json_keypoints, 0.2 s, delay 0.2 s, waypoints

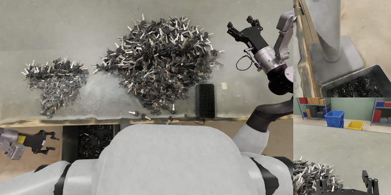R 467 -323 237, 93 28 -26, 28 -96 -2, 71. L 53 425 61, -24 -61 -75, -94 34 3, 35. Camera 124 26 788, 15 -1 -99, -4 -100 0
{"right": {"points": [356.2, -356.0, 267.2, 454.6, -279.3, 237.3, 480.2, -366.2, 235.7]}, "left": {"points": [82.2, 498.0, 151.6, 27.1, 433.9, 62.0, 79.3, 415.4, 60.4]}}

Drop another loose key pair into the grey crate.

{"left": {"points": [92.0, 492.6, 151.7, 33.7, 429.8, 62.1, 92.4, 408.8, 60.3]}}
